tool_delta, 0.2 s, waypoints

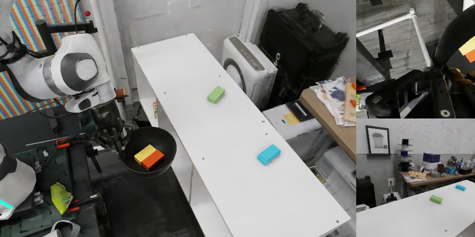R -169 667 419, 24 85 -46, 97 -21 13, 6. Camera 974, 0 77 64, 100 0 0

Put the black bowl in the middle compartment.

R520491530504501498495
